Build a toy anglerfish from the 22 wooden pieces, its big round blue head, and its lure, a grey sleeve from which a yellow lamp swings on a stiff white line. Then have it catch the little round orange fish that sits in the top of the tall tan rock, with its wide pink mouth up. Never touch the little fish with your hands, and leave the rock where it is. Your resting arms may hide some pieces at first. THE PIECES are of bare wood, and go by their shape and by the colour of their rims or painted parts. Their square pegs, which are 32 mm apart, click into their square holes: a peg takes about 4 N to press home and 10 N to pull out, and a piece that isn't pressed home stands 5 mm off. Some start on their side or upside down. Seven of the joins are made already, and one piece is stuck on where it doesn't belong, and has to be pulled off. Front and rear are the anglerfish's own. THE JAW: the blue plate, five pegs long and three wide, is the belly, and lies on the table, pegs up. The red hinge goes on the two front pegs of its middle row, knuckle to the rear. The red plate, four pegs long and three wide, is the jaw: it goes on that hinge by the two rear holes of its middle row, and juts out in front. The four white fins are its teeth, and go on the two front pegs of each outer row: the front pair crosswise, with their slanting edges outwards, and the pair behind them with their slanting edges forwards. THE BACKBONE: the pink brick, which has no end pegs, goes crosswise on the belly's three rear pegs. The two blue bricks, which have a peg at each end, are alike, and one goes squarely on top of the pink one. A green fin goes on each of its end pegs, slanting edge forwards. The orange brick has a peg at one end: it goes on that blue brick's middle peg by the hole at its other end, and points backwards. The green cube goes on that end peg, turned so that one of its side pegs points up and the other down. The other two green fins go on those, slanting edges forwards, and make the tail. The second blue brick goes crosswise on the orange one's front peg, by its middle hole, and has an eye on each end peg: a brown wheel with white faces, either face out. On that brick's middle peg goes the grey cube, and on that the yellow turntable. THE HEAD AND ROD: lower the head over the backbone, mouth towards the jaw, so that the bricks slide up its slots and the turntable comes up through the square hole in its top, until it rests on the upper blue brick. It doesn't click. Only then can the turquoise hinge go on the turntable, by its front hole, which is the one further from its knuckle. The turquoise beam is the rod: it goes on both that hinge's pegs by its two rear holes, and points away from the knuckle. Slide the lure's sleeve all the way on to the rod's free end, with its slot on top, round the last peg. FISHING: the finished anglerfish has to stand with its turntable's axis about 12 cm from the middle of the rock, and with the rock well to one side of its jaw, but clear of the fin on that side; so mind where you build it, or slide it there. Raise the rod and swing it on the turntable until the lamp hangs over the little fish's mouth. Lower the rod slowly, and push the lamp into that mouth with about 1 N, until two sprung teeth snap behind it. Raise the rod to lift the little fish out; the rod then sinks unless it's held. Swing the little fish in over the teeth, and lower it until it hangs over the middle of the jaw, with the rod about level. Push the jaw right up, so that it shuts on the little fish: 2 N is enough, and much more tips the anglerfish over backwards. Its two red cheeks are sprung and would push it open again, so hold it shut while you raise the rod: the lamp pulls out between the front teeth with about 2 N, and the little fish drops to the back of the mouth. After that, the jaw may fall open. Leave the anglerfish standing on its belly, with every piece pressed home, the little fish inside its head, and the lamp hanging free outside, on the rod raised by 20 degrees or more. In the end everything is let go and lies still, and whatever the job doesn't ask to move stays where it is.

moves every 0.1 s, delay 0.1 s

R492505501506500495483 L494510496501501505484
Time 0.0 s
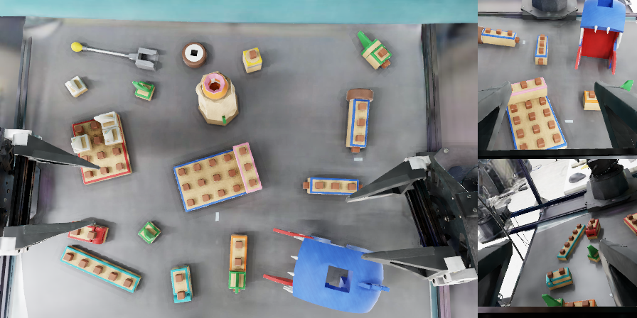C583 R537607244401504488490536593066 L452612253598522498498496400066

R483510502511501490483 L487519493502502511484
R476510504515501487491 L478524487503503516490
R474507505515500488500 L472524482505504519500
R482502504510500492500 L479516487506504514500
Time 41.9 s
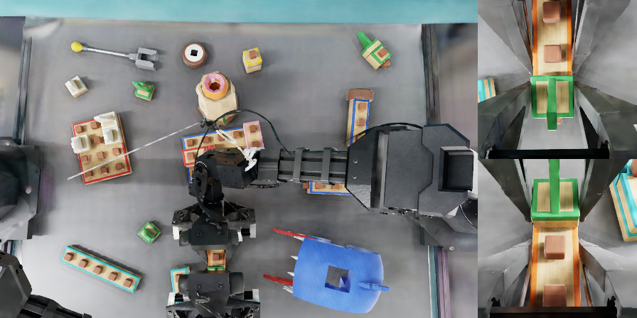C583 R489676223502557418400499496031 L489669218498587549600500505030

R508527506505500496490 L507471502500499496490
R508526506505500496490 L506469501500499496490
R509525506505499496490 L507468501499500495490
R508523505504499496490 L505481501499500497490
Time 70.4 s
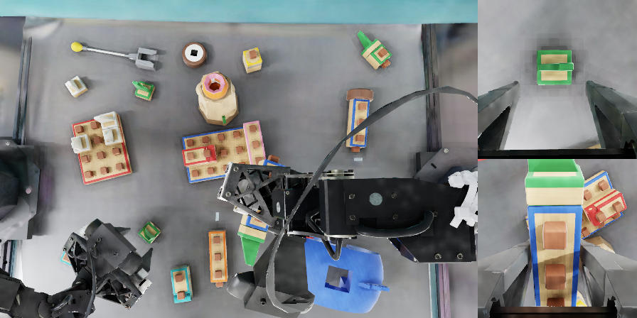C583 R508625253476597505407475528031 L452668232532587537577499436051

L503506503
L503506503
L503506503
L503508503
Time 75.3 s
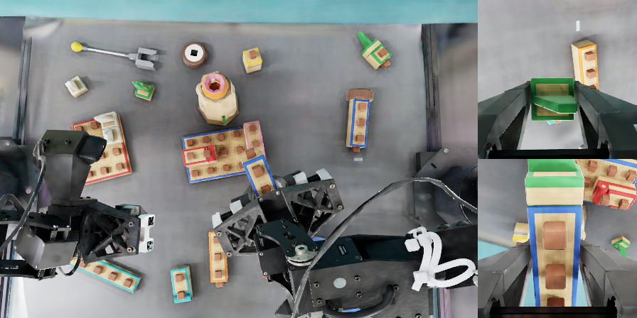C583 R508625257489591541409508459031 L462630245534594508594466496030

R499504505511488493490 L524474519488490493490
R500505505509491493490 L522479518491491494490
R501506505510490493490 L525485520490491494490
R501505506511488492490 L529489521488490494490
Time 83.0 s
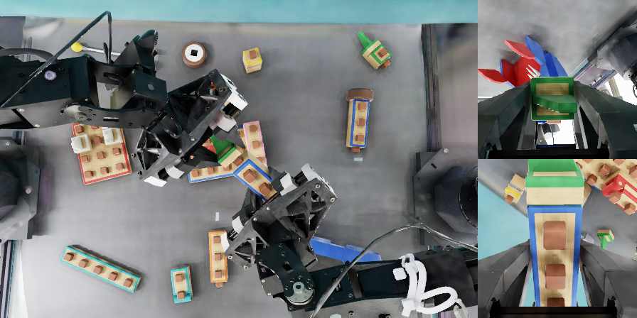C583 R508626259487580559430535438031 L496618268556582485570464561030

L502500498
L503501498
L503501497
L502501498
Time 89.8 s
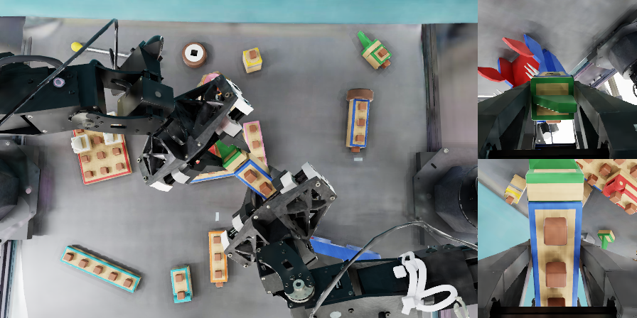C583 R508626260487580559430534438031 L498618267556582485570464561030

L501502499
L501502499
L501502499
L501502499
L501502499
L501502499
L501503499
L501502499
L500502499
L501502499
L501502499
L500502499
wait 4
R498498504 L500502494499501500490
R497497508501501502490 L501504488499503500490
R495495512501502503490 L502506482499504501490
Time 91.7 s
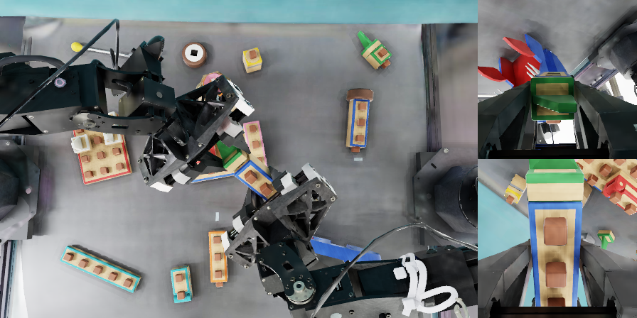C583 R508626259487580559430535438031 L498618266555582485570464561030

R495494514501502503490 L502507478499505501490
R495493516501502503490 L503506475499505501490
R495492518502503504490 L502506473499505501490
R495491521502504504490 L502506472499506501490
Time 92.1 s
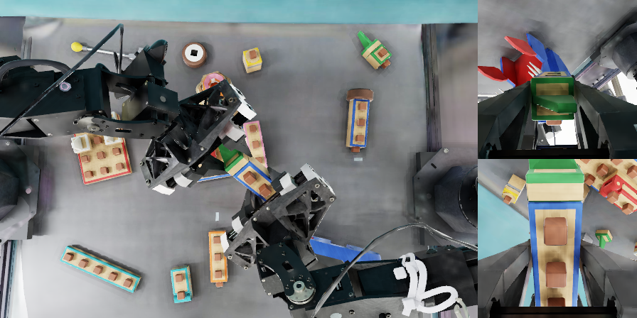C583 R508626259486580558430534437031 L499619265555582484571464561030

R495491522503504504490 L503506469499507501490
R494490523503504504490 L503507467498507501490
R494489525503504505490 L504507465498507501490
R493488526503504505490 L505507463498507500490
R493488526503504505490 L504508463498507501490
R493488526503504505490 L504507463499508500490
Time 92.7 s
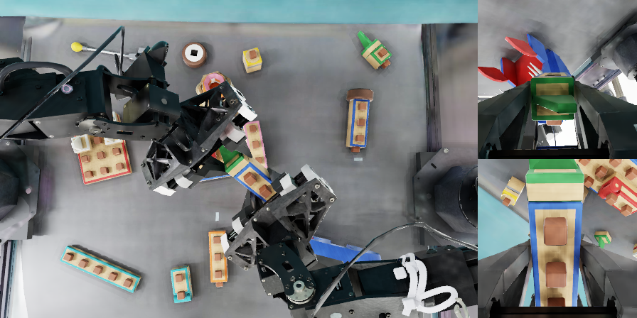C583 R508627259487580558430534437031 L499620265555582484571464561030

R493488527504504505490 L504507464499508500490
R493488526504504505490 L504507464498507501490
R493488527504504505490 L503507464498508501490
R493488527504504505490 L503507464498508501490
R493488527504504505490 L503507464498507501490
R493488527504504505490 L503507464498507501490
R496492518503502503490 L501503479499505500490
R498496509503501501490 L499499493499502499490
R498495509 L500500494
R499496506502500500490 L499498499499500499490
R500499501 L498497506500499499490
R500498502 L498498504500499500518
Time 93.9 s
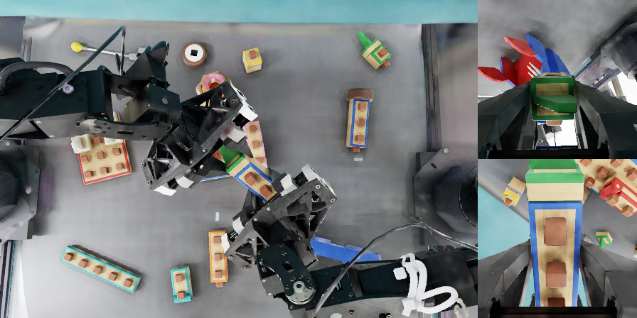C583 R508627259487580558430534437031 L499620265555582484571464561030

R499498502 L498498504500499500518
R500499502 L498499503500499500516
L499497503
L499498503
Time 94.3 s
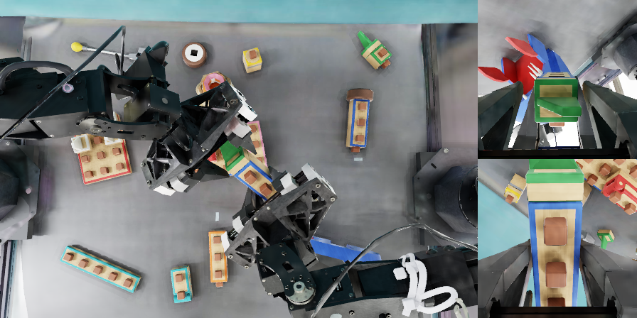C583 R508626259487579559430535438031 L499620265555582484571465561047

L499497503
L499498503
L492488504
L485477506
L478468509501501499500
L476464511502503499500
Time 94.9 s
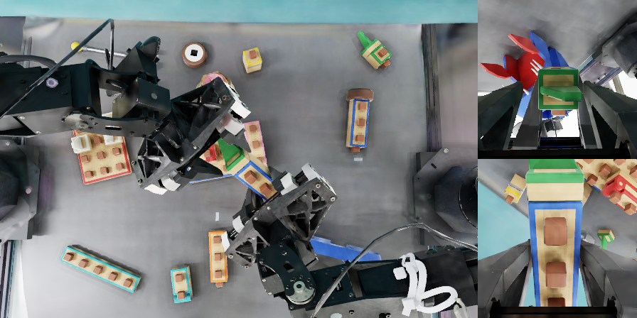C583 R508626259487579559430535438031 L497617265554582484571465561047

L483472509502503499500
L484483511504509499500
L483493513506516499500
R500503502498502499490 L482503518507520499500
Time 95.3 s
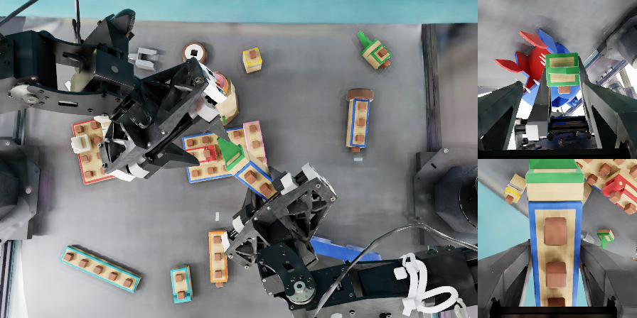C583 R508626259487579559430535438031 L489609269552583482577463553047

R500507505496504500490 L482509520507520500500
R499510508494505500490 L481513520507520501500
R499511511493506500490 L480514520507520501500
R500512512493507500490 L479512521506520502500
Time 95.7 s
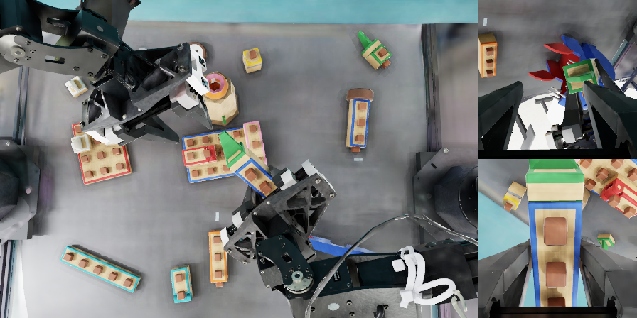C583 R508628261488582556428531439031 L483611275548585477587458527047

R499513511492507500490 L479510522506520502500
R499513512492507500490 L479509522506521502500
R499513512492507500490 L480506523507521502500
R499513513492507500490 L481503523507521501500
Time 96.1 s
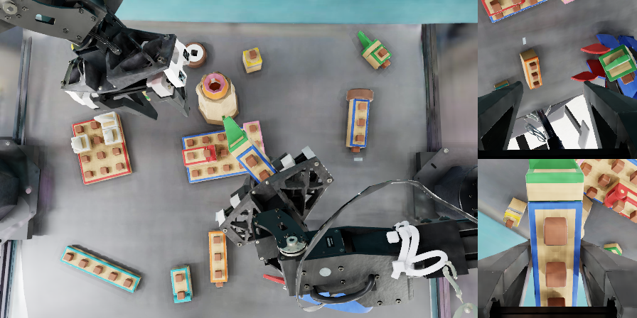C583 R508630264491587549423525442031 L475614282540587472591458499047

R499512513492507500490 L481502524507521501500
R499512513492507499490 L481502525507520501500
R498511513492507500490 L481503524507520501500
R497511513492507500490 L481506524507521501500
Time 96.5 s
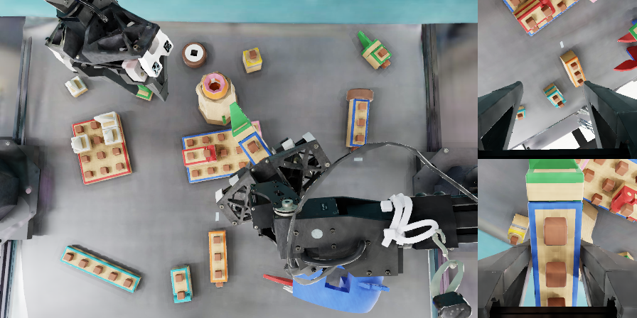C583 R509633268494590543418520446031 L468615289533590470588460475047

R497511513492507500490 L481509523507521501500
R497512511492506500490 L482513522507520501500
R497513510492506501490 L484516521507520501500
R496514509492506501490 L486521519507521501500
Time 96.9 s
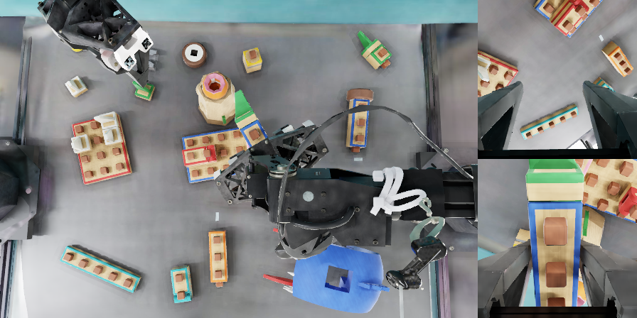C583 R509636272497594535414515452031 L461617296525592471578463449047

R497515508492506501490 L487526516507521502500
R497516508492506500490 L489530512506521502500
R498517507492506500490 L491532510506521502500
R499518505492507500490 L493533508507520502500
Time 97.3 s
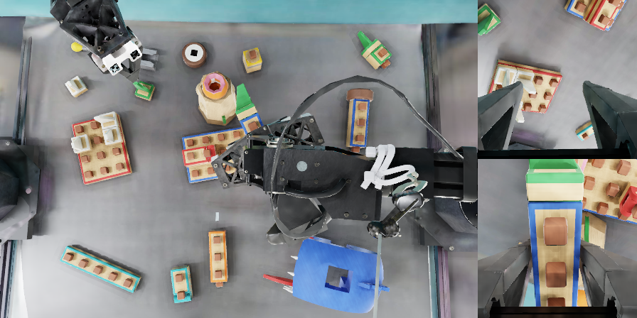C583 R508639275497596527410509457031 L457624301517595474561469427047

R499518504492507500490 L493534507507520502500
R500520504491507499490 L494534506506521502500
R500520504491507500490 L496534504506522502500
R500520504491507500490 L496534504507522502500
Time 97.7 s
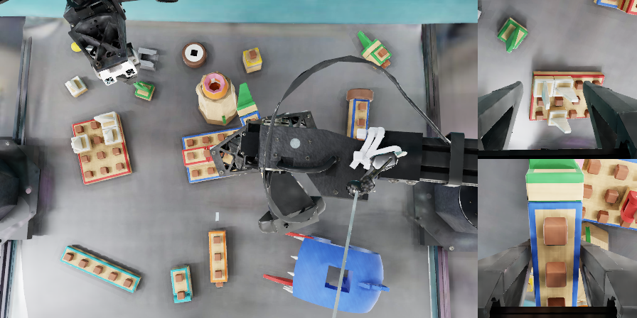C583 R508644277498598519407505463031 L454634305511597480540477411047

R500520503491507500490 L496534503507522502500
R500520502491507500490 L495534504507522502500
R500520502491507500490 L495533503506522502500
R500520501491507500490 L495534503506522502500
